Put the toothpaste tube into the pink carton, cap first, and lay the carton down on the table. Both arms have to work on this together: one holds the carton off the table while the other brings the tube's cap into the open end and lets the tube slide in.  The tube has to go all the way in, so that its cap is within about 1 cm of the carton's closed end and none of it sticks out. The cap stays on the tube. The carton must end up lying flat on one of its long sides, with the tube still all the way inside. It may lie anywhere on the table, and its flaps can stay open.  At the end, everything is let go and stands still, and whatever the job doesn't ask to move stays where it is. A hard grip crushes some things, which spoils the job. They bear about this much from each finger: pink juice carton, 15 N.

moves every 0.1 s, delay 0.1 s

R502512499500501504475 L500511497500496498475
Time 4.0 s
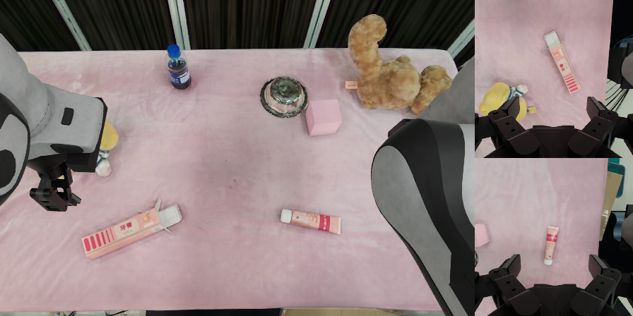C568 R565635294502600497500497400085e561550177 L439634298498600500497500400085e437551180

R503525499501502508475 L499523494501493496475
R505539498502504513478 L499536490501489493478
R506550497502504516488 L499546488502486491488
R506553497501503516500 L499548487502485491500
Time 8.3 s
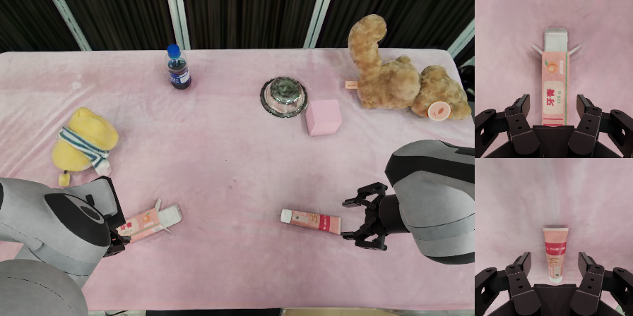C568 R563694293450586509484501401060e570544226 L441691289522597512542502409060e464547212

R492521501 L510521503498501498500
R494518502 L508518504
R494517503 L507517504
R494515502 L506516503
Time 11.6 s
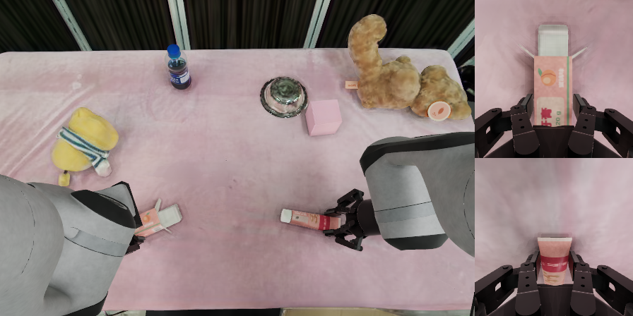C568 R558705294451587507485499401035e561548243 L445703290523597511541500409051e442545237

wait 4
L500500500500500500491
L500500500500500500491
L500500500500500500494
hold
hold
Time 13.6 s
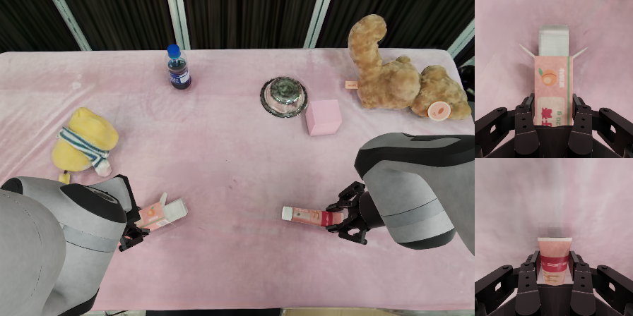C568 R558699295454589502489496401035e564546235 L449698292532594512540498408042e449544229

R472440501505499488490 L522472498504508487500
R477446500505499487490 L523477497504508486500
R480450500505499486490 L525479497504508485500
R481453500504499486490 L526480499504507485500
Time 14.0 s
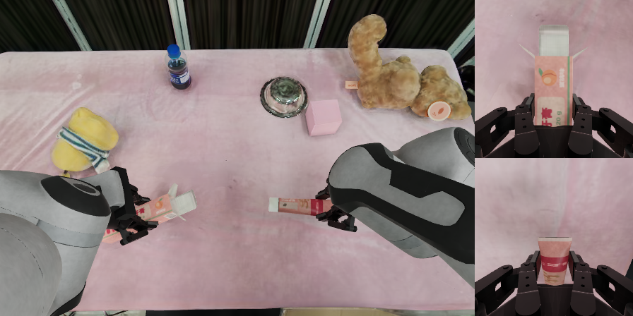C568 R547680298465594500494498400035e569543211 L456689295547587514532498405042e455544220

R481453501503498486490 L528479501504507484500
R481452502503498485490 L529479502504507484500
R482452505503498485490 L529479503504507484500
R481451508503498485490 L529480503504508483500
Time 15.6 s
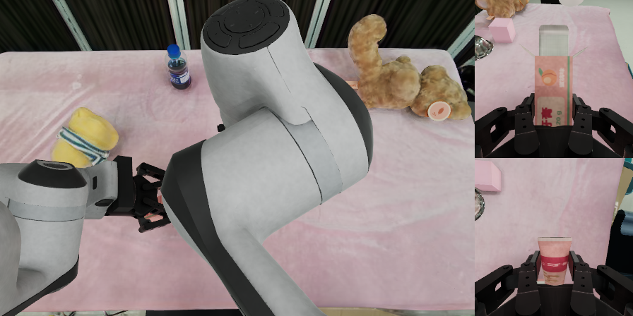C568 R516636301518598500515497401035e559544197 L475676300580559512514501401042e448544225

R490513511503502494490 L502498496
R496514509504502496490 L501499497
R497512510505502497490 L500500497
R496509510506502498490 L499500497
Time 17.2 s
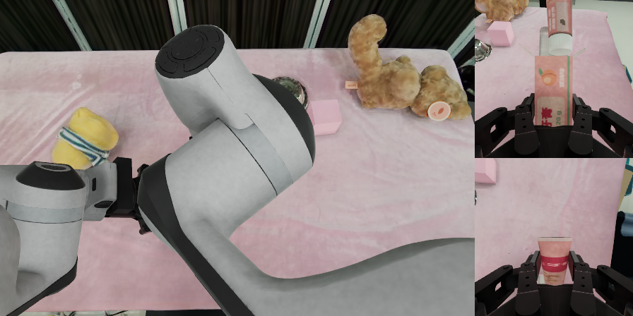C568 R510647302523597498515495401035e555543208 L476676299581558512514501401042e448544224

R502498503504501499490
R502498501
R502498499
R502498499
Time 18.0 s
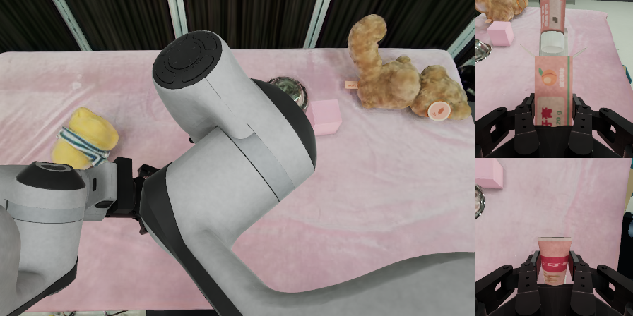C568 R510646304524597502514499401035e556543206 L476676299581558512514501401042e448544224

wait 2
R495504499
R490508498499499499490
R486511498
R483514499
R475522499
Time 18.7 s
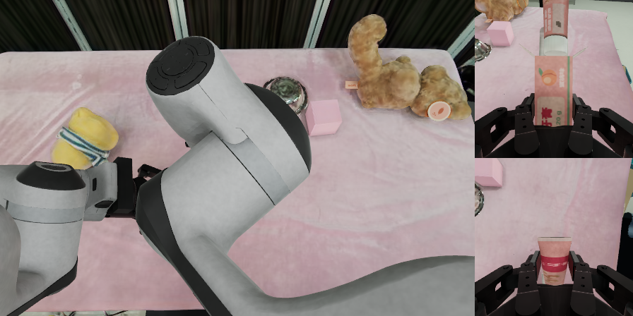C568 R509647302524597503515499401035e555543207 L476676299581558512514500401042e448544224

R470527499
R473524500
R472523500
R473520502
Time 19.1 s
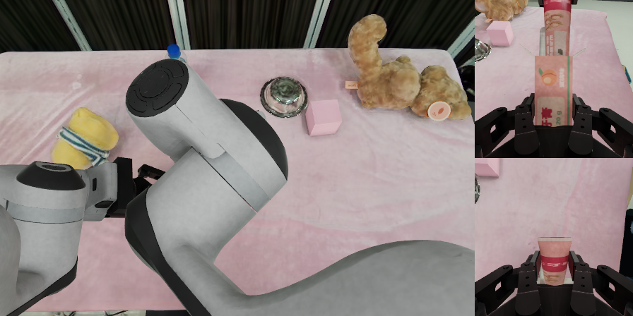C568 R503653301525597503515500401035e553543211 L476676299581558512514500401042e448544224

R474518502
R475516502
R479513502
R481511502
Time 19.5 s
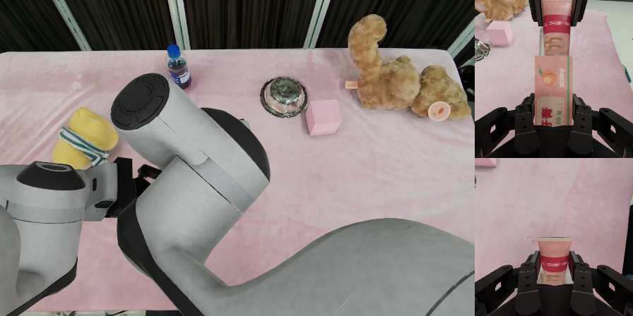C568 R498658300525597503515500401035e552543216 L476676299581558511514500401042e448544224

R483509502
R483509502
R484509502
R484509502
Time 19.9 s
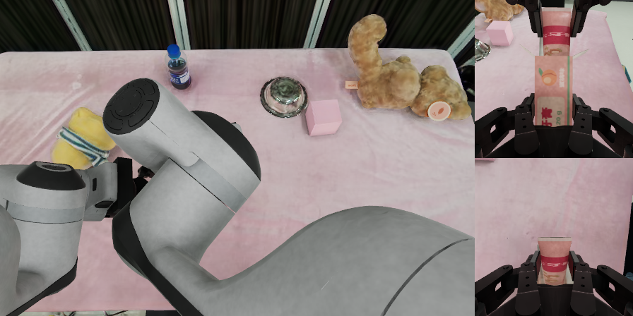C568 R495660300525597503515499401035e551544219 L476676299581558511514500401042e448544224

R484509502
R486507502499501500521
R488506503499501500521
R490504503499501500521
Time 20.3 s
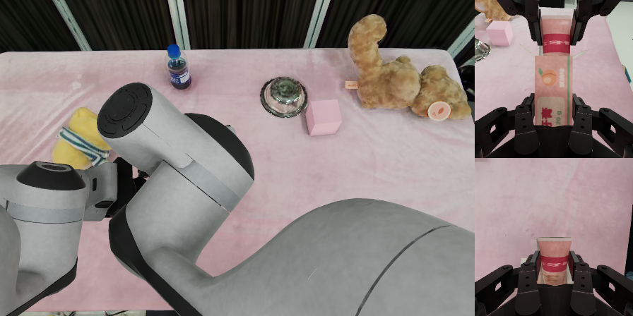C568 R493662300525597503515499401038e550544221 L476676299581558511514500401042e448544224

R491504503499500500514
R492504502499500500505
R493504502
R494504501
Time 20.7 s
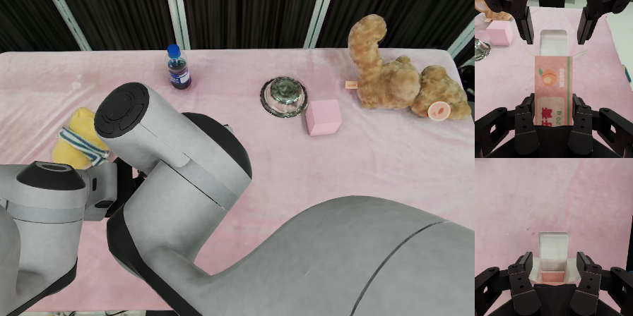C568 R492661300525597503515500401056e550544222 L476676299580558512514500401042e448544224

R496504502
R498502501
hold
hold
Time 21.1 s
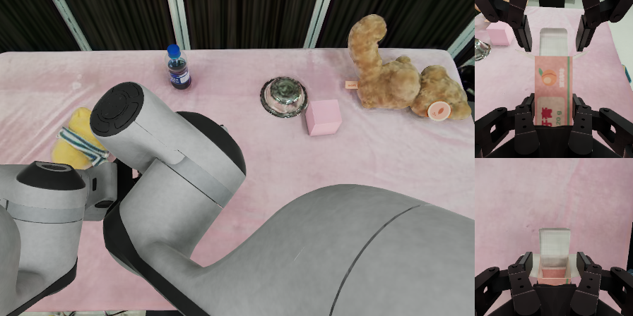C568 R490663301524597502515499401056e549545224 L476676299580558512514500401042e448544224

R502498500
R502498499
R502498499
R502498499
R502498499
R502498499
R502498499
R502498499
R502498499
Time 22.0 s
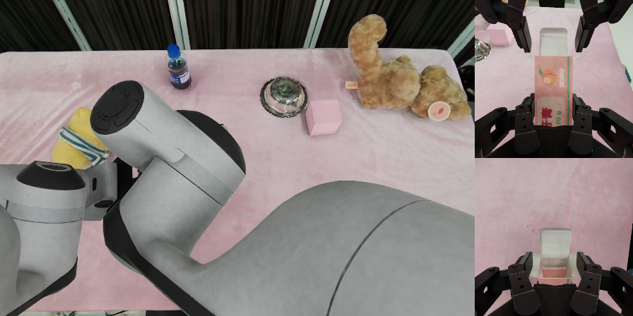C568 R490663301524597502515498401056e549545224 L476676299580558512514500401042e448544224

R501498499
hold
hold
hold
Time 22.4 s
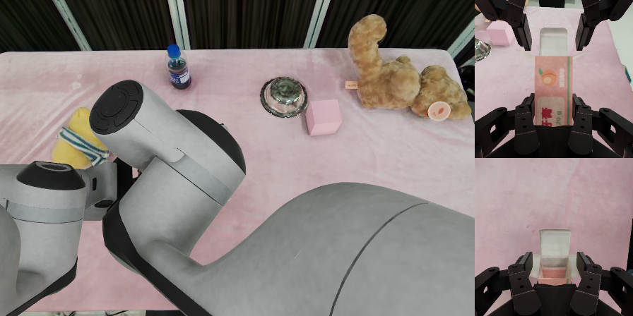C568 R490662301525597502515499401056e549545224 L476676299580558512514500401042e448544224

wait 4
R510490501 L502503500499500503500
R520478502 L504507501499500506500
R522474502 L504508501499500507500
R530472502499500503500 L507514501499500511500
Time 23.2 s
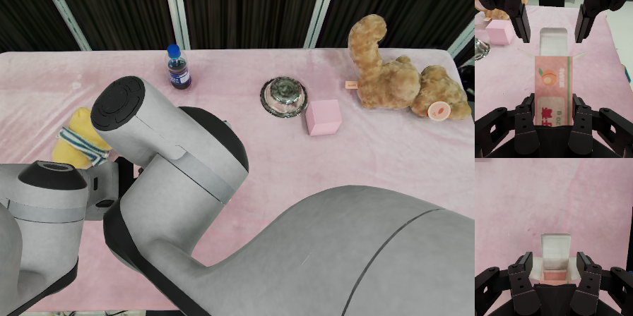C568 R493660302526597503514499401056e550544222 L477676299580559511514500401042e449544224

R535474501499500504500 L509518502499499515500
R541477501499500505500 L511521503499499518500
R546483501499500506529 L512523503499499520500
R549489500498499508529 L511523503499499520500
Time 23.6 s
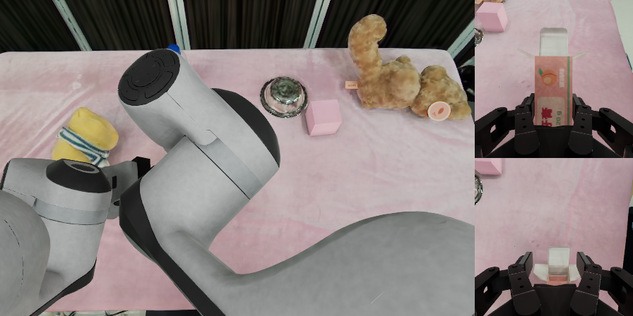C568 R503652304524597503514499401057e553543214 L479681299572569509513499401042e451544224

R550494500498499508526 L510524503499499520500
R549498501499499509517 L509525503499499519500
R548501503500499510507 L508526504498499519500
R546503504500499511500 L508527504498499518500
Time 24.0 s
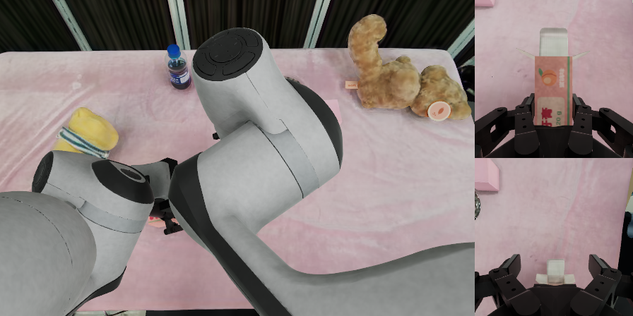C568 R516649305520598500513497401085e557543206 L482687299559581508513500401042e453544224

R531503503501499509500 L506520503499500513500
R531504504501499509500 L505521503499500513500
R532504504502499509500 L504523503498500515500
R538505506501499510500 L504527503498500517500
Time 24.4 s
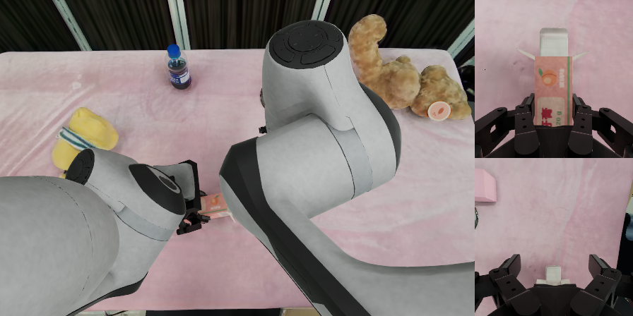C568 R529649306514599498513497401085e560543202 L485692299546588507514500401042e449545231

R544505507501499510500 L507525502498501515500
R543504508502500510500 L508523502499500512500
R538504507502500510500 L504519502500500510500
R530504506502499509500 L501516503500500508500
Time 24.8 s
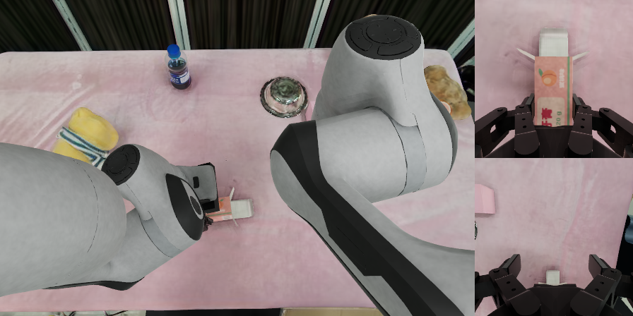C568 R544650308506600497513496401085e562543199 L486700299530595503513499401042e444547244

R523504506502499508500 L499510503501500506500
R518503506503499506500 L498505503502500504500
R514503505503499505500 L498502504503500503500
R511503505503500505500 L498501504503500502500
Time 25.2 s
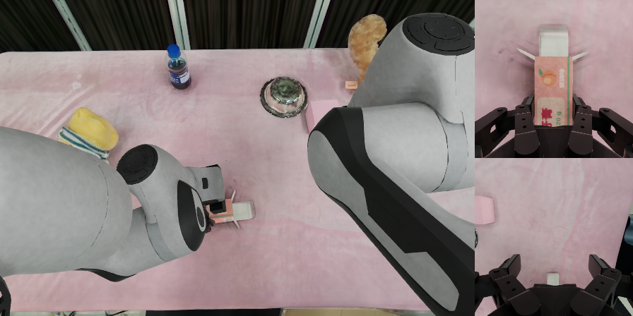C568 R552650308501600496514496401085e564543199 L487703299526597502514498401042e444549248

R509503505502500505500 L497500503502501502500
R508503505503500505500 L497501503
R508503505503499505500 L497501502
R508503505503499504500 L498501501
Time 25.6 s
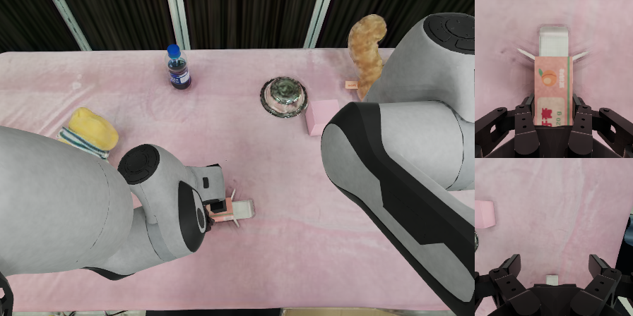C568 R555650309500600496514496401085e564543199 L487703300525597503514499401042e445549248

R507503505502500504500
R504503505502500503500
R502503505502500503500 L499500498
R500503504502500503500 L499500498
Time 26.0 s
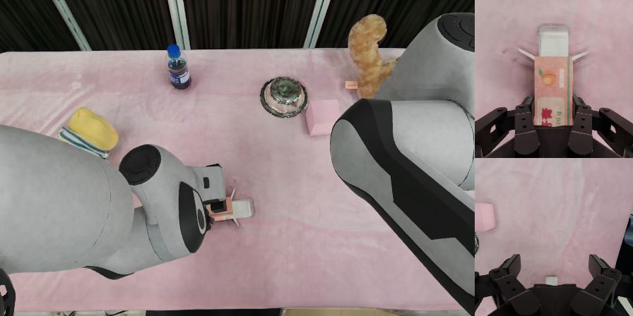C568 R558650309498600496514497401085e565543199 L486703300524597504513500401042e445549249

R499503504502500503500
R499503504502500503500
R500503504502500503500
R500503504502500502500
R500502503
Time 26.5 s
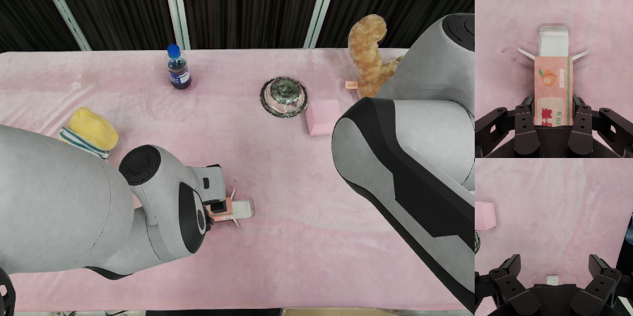C568 R558650309496600497514498401085e565543199 L486703300524597504513500401042e445549249

R500502502
R499501501
hold
hold
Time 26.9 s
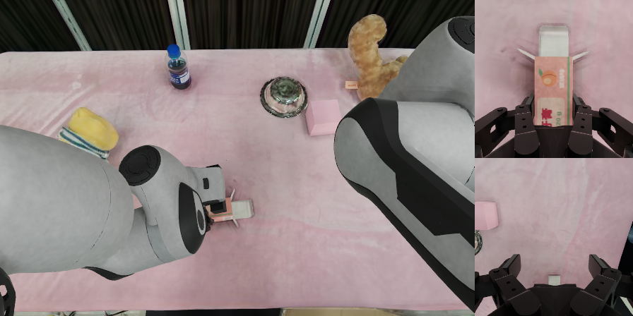C568 R558651310495600498514499401085e564543199 L486703300524597503513500401042e445549249

hold
hold
hold
hold
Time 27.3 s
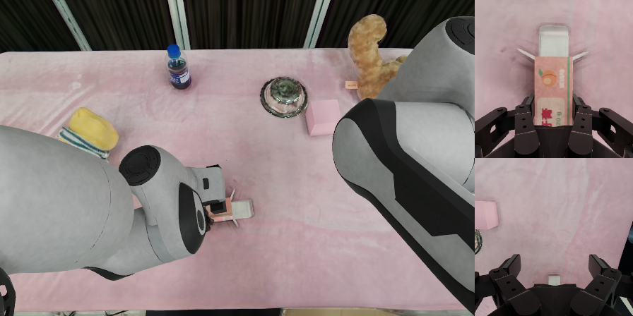C568 R558651310496600498514499401085e564543199 L486703300524597503513500401042e445549249

L500499500501500500522
L500499500501500500522
L500499500500500500519
L499499500500499500510
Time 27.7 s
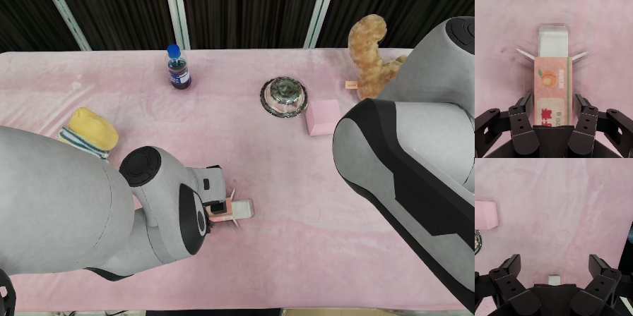C568 R558651310496600498514499401085e564543199 L486703300524597504513501401058e445549249

hold
hold
hold
hold
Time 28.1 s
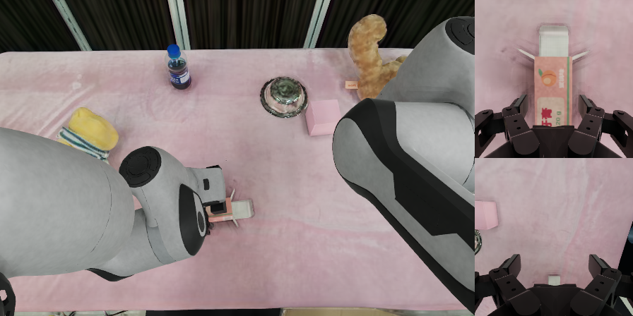C568 R558651310496600498514499401085e564543199 L486703300524597504513501401064e445549248

hold
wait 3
L498486500500501499521
L494472499500501499521
L492453499500502500518
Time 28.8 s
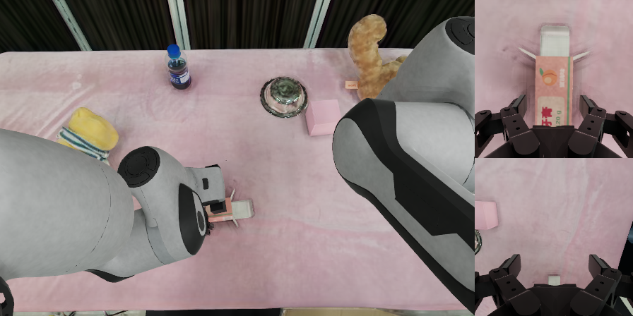C568 R558651310496600498514499401085e564543199 L486702300524597504515501401067e445549248

L489438499501502501509
L489433499502503502500
L490435497503503503500
L491453496503502503500
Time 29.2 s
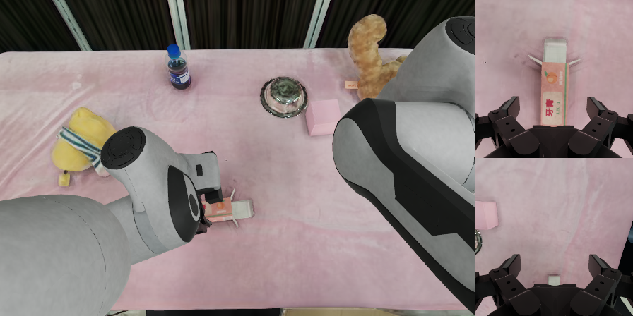C568 R558651310496600498514499401085e564543199 L485690301526596502515498401085e451544227

L492472496
L495487495
L499496495
L501498496
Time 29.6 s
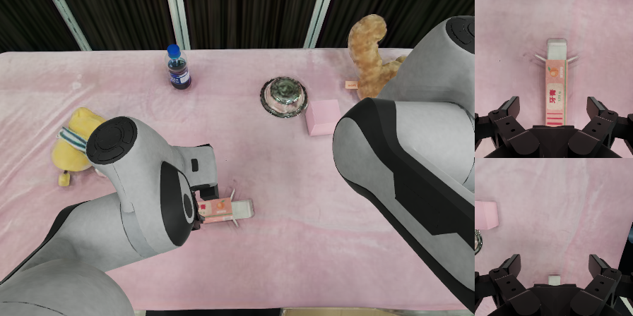C568 R558651310496600498514499401085e564543199 L483679301523597506514503401085e458546207

L503498497
L503498498
L503498499
L502499500
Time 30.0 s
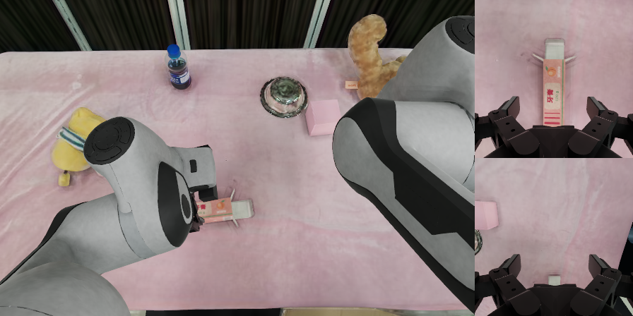C568 R558651310496600498514499401085e564543199 L483678300524597505514501401085e458545207

hold
hold
hold
hold
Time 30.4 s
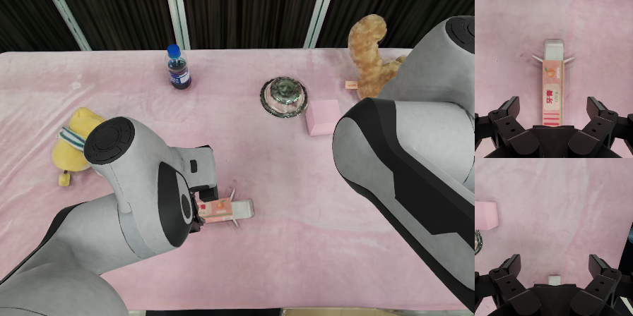C568 R558651310496600498514499401085e564543199 L483678299524597504514501401085e457545207

hold
hold
hold
hold
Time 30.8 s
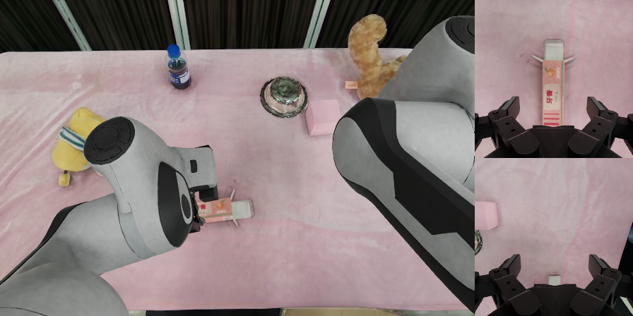C568 R558651310496600498514499401085e564543199 L483678299524597504514501401085e457545207

hold
hold
hold
hold
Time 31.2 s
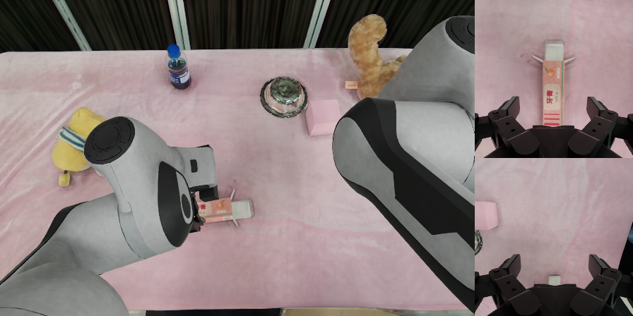C568 R558651310496600498514499401085e564543199 L483678300524597505514501401085e457545207

hold
hold
hold
hold
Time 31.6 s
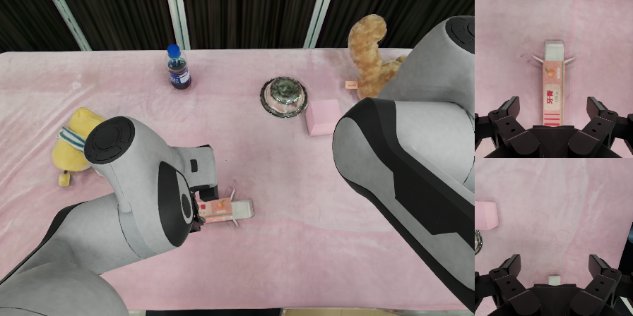C568 R558651310496600498514499401085e564543199 L483678300524597505514501401085e457545207

done
